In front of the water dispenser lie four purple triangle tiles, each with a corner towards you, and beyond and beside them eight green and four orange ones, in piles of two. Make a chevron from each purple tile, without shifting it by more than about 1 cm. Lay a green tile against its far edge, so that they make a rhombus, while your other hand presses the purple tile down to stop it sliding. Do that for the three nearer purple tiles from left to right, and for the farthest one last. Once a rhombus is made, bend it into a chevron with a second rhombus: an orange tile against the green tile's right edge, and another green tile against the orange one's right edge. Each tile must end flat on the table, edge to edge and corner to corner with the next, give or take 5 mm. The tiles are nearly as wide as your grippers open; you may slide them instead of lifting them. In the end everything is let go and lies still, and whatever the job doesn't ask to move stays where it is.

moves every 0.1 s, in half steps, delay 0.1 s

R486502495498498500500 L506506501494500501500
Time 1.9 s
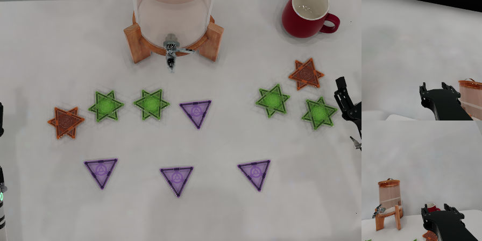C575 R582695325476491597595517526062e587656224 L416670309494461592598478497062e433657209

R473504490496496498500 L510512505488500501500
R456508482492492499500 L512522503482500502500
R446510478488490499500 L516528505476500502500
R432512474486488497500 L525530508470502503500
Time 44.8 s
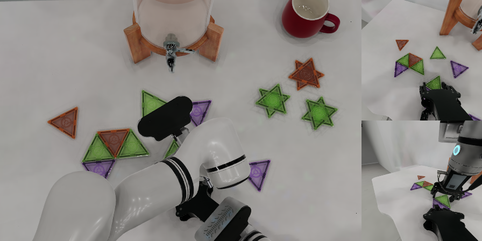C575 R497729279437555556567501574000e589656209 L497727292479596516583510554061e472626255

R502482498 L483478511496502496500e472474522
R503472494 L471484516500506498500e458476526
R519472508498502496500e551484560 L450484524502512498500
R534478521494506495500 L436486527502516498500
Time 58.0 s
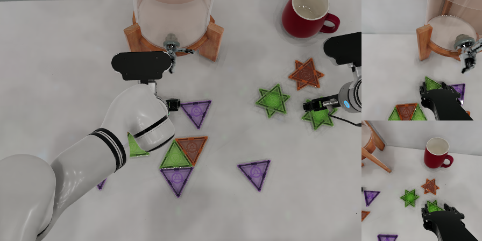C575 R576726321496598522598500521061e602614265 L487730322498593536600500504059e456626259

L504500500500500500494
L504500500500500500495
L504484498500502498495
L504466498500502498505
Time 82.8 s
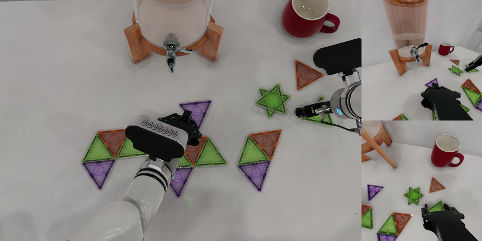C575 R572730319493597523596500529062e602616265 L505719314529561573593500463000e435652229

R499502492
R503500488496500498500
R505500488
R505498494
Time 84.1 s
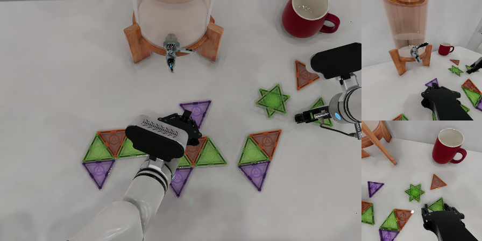C575 R572730317494598520596500529062e602616265 L505719314529561573593500463000e435652229

hold
R500500500500500500491
R500500500500500500491
R500500500500500500494
R500500500500500500495
R500484500500500500495
R500466500500500500505
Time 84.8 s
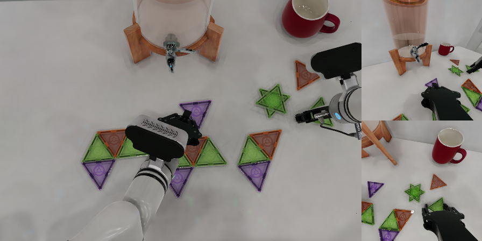C575 R572729316494598520596500528059e602614265 L505719314529561573593500463000e435652229

R487460493498492502500
R476464482496484502500
R460472457494474504500
R447476444495466506500
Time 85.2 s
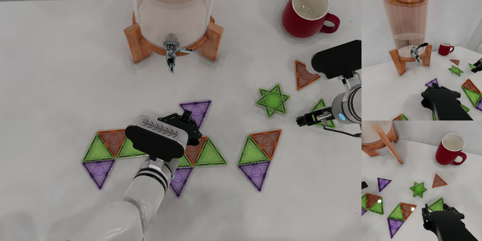C575 R568723311491598517592502539059e604610265 L505719314529561573593500463000e435652229

R440490435493466507500
R442502435490466505500
R455514446492472505500
R463518461494480504500e494526499
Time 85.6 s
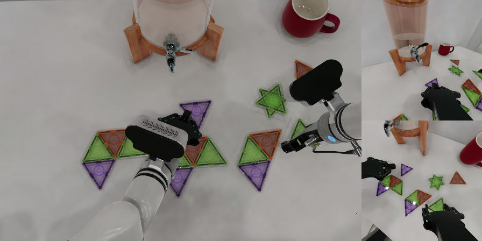C575 R558722299485598509580507559059e605609265 L505719314529561573593500463000e435652229

R478512480496490502500
R489506491
hold
hold
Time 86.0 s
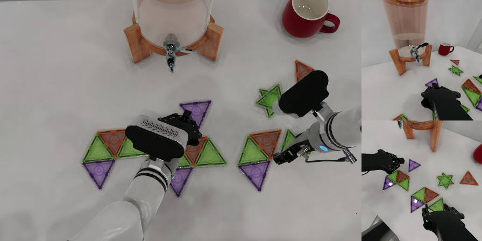C575 R555724296484598506577509563059e605612264 L505719314529561573593500463000e435652229

hold
R496510500502500504500
R496516500506500505500
R498518498506500503500
R496516496504500504500
R494510499
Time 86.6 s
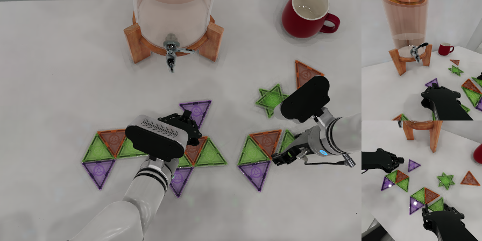C575 R555727297481598510577508563059e606614263 L505719314529561573593500463000e435652229

R496510498
R494512501
R494510501
R492504501
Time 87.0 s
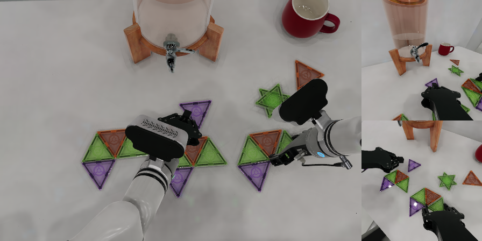C575 R554729297480598510577509563059e605616262 L505719314529561573593500463000e435652229

R494502502
R496500502
hold
hold
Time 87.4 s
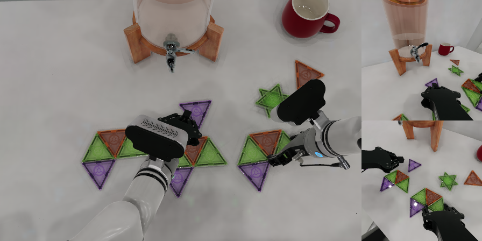C575 R554729297480598510577509563059e605616263 L505719314529561573593500463000e435652229

hold
hold
R498500500500500500514
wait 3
R502496502
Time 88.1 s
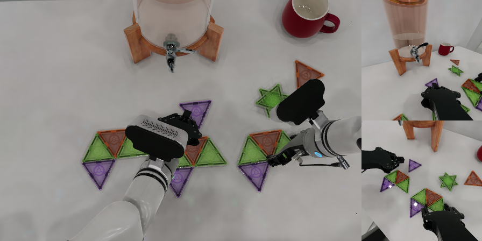C575 R553729297480597510577509563062e605616263 L505719314529561573593500463000e435652229

R504490504
R506480503496500496500
R502474504494500495500
R496472524502510498500
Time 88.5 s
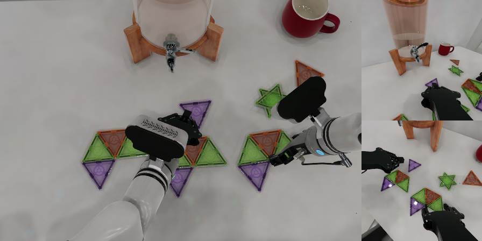C575 R554726297482598508578509562062e604614264 L505719314529561573593500463000e435652229

R494474543508520499500
R488478569516530501500
R479482590520538500500
R474496595520538500500
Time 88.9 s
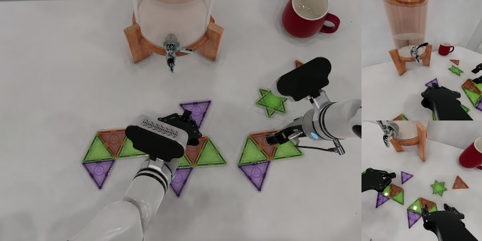C575 R552722310486597521590504543062e600614267 L505719314529561573593500463000e435652229

R474506595520540500500
R480516570516532501500
R480520550512522499500
R490514523506512499500
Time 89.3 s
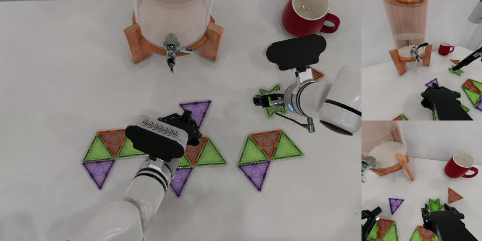C575 R549724326493593535598500519062e593619269 L505719314529561573593500463000e435652229

R492504505e494514497
hold
R502504496
R500502498
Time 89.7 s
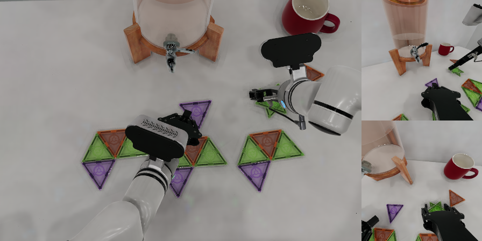C575 R548725327493593537598500518062e591621269 L505719314529561573593500463000e435652229

R500502498
hold
R502510498
R502518498504500502500
R502518500
R497514492
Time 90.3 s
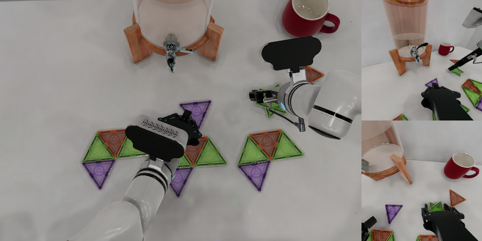C575 R548727327493592538598500518062e591623268 L505719314529561573593500463000e435652229

R493508493
R493506493
R499502490496500498500
R503500486494500499500
